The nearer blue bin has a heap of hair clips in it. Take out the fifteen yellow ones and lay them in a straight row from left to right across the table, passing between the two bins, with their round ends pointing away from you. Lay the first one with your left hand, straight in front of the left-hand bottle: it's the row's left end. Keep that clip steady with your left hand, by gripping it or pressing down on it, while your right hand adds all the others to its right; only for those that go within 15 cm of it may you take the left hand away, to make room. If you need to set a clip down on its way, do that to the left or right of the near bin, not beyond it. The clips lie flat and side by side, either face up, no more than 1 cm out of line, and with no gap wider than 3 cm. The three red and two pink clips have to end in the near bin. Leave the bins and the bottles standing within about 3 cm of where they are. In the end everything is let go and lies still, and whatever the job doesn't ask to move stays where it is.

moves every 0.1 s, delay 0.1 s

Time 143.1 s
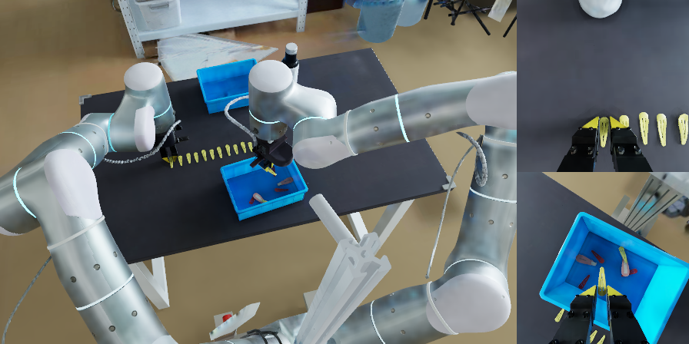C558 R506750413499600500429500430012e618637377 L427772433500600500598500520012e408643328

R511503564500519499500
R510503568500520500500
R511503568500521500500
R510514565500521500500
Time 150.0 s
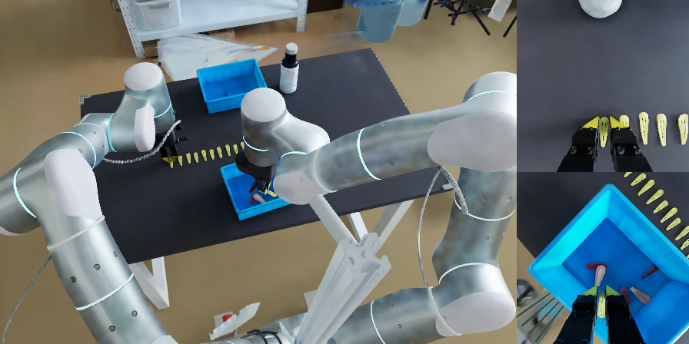C558 R504755394502600499544500590008e591618347 L427772433500600500598500520012e408643328

R495489500
R497496499
R498497499
R498497499
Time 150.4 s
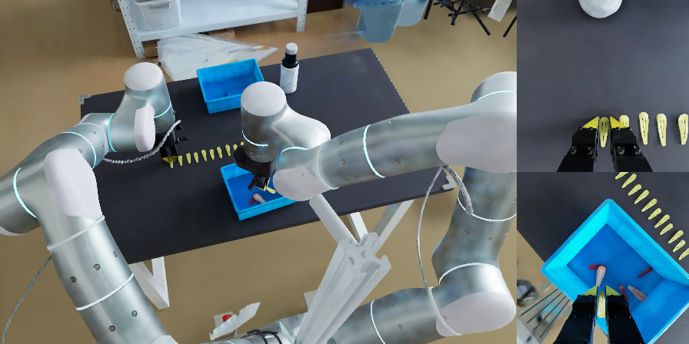C558 R503751394501600500544500590008e594617346 L427772433500600500598500520012e408643328

R499498500
hold
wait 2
R502500506500493500500
R504500513500487500500
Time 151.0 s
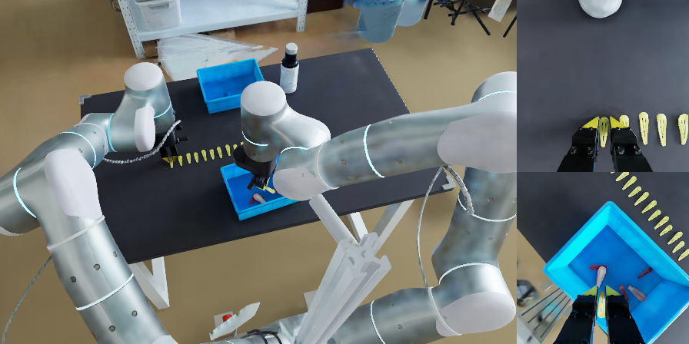C558 R503750394501600500541500591008e594617347 L427772433500600500598500520012e408643328

R509501528500475501500
R514501539500464501500
R518502547499460500500
R518502552498456500500
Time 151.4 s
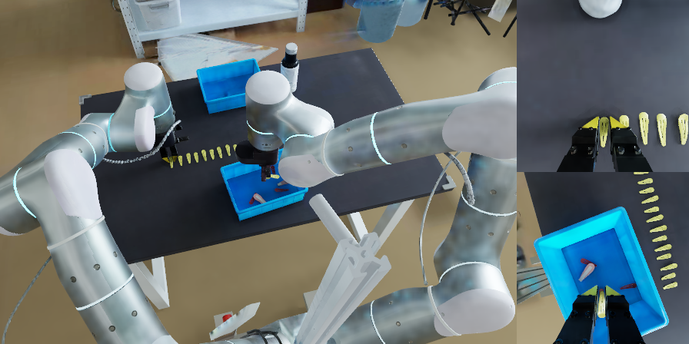C558 R506750405501600501494499600008e600620355 L427772433500600500598500520012e408643328

R517501554498455501500
R517501555499456502500
R518502554499456501500
R519502553499455501500
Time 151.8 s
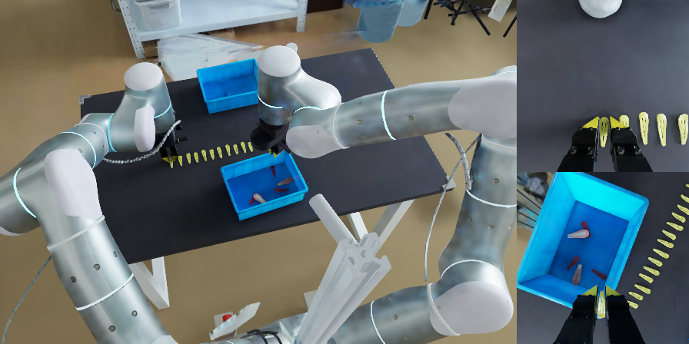C558 R513750426501600501428500569008e609629368 L427772433500600500598500520012e408643328

R517506552499455501500
R517510550499455501500
R511532534499460500500
R507552520499466500500
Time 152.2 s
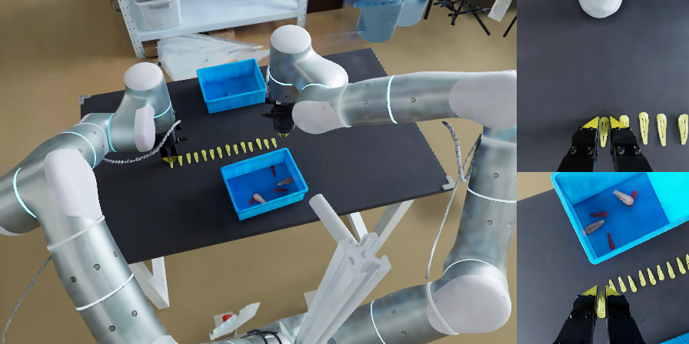C558 R520752446500600501400500503008e615638377 L427772433500600500598500520012e408643328

R505556503498479499500
R505548497498494499500
R503531496
R503522496
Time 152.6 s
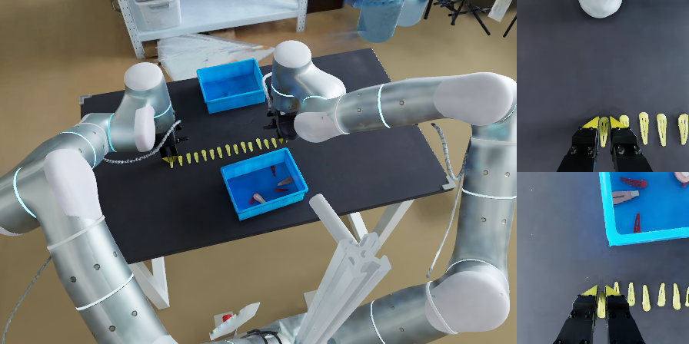C558 R520768449499600501403500477008e614646384 L427772433500600500598500520012e408643328

R502512498499500499505
R502506499499500499505
R502502499
R501498500
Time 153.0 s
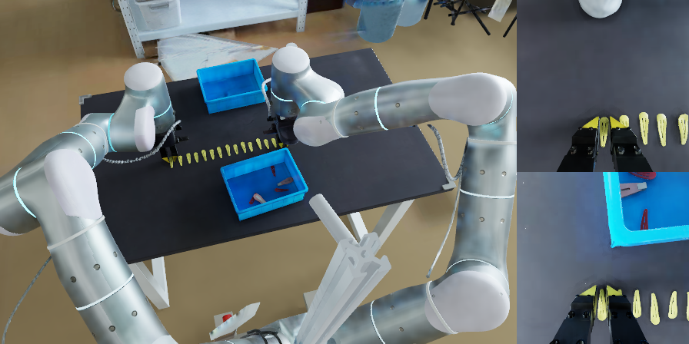C558 R521772449500600500403500477012e613647386 L427772433500600500598500520012e408643328

hold
hold
hold
hold
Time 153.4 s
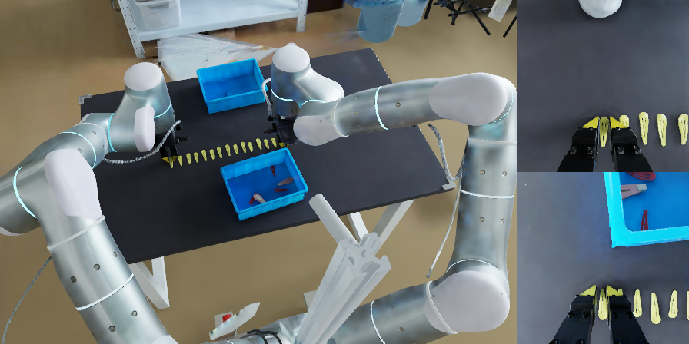C558 R521771449500600500403500477012e613647385 L427772433500600500598500520012e408643328

hold
R500493500 L500499499
R500485500 L500497499
R499467501 L500497499
R498454502 L500498500
R510447507 L500497501500500500514
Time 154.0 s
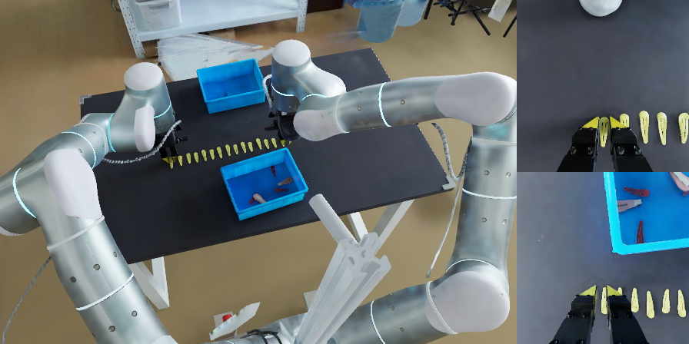C558 R522764448502600498403501477012e615644383 L427772433500600500598500520012e408643328

R525448511 L500497501501500500507
R543463515501501502538 L500495502
R552476516501501501538 L500495500
R556487513500502500524 L500493500
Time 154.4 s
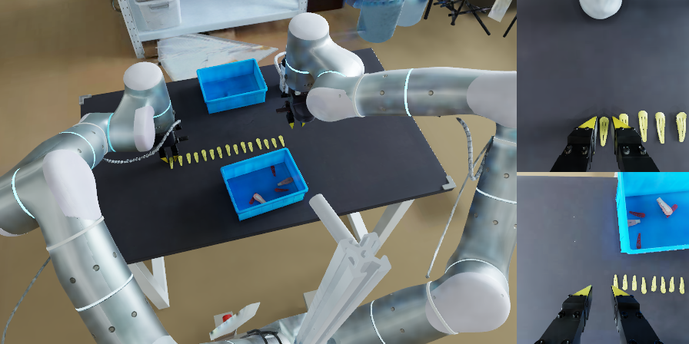C558 R532747452500600500403500475035e626639377 L427771433500600501598499520019e408642328

R554491512500502500506 L500492500
R541494509 L500485501
R529497506 L500480501
R515500502 L493465500
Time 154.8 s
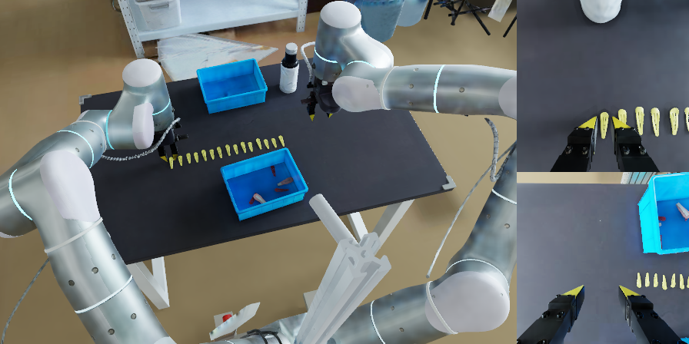C558 R549743456500600500403500477050e637638373 L427768432500600500598500520019e408640326

R507502500 L486453498
R503503500 L462462491502498500515
R502503499 L442477484502498500515
R502503500 L430491474500497500508
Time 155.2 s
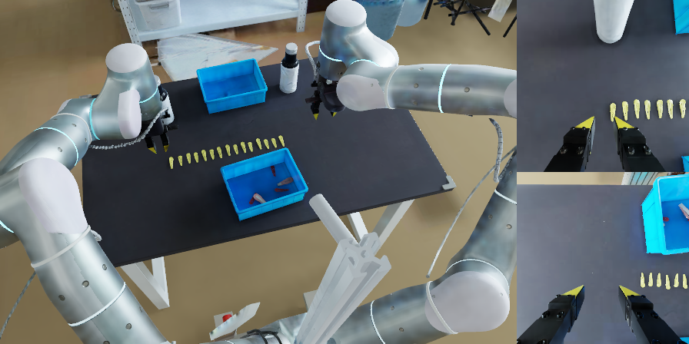C558 R552742456500600500403500477050e639637372 L419754430500600501598499519029e405635317

R501502500 L430494472499496500500
L437493475499497500500
L443493478500497500500
L458495484
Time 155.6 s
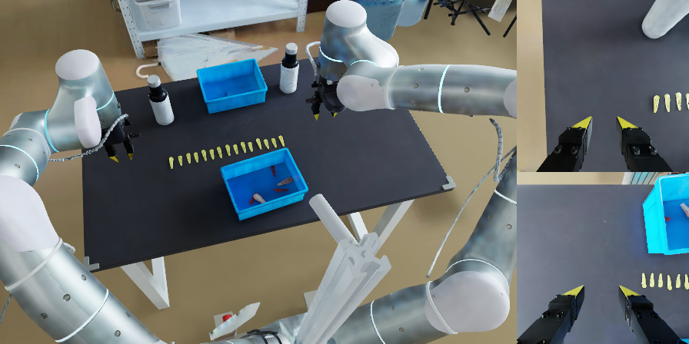C558 R552743456500600500403500477050e639638372 L394751420500600500598500522033e396633307

L471497489
L487499495
L495499499
hold
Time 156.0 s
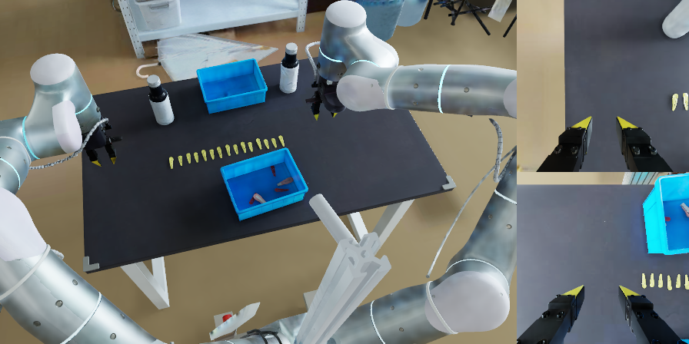C558 R552743456500600500403500477050e639638372 L384750416500600500597500523033e393632303

hold
hold
hold
hold
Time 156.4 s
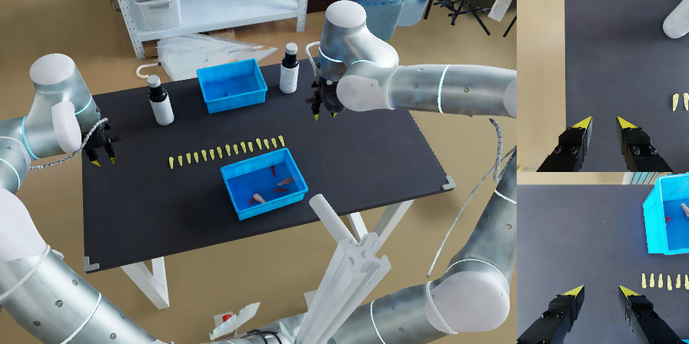C558 R552743456500600500403500477050e639638372 L384750416500600500597500523033e393632303

hold
hold
hold
hold
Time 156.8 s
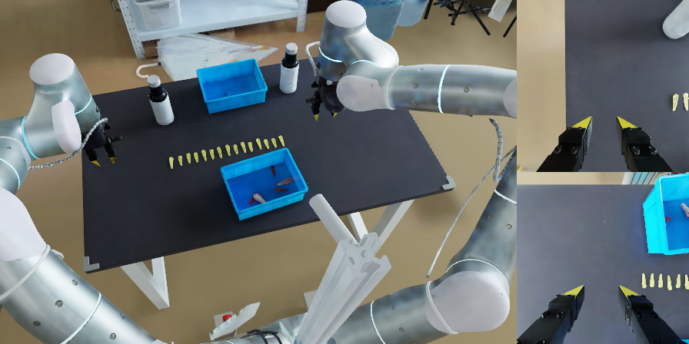C558 R552743456500600500403500477050e639638372 L384750416500600500597500523033e393632303

hold
hold
hold
hold
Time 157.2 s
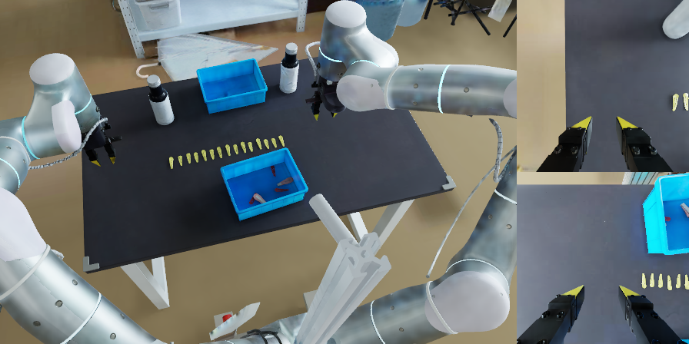C558 R552743456500600500403500477050e639638372 L384750416500600500597500523033e393632303

done
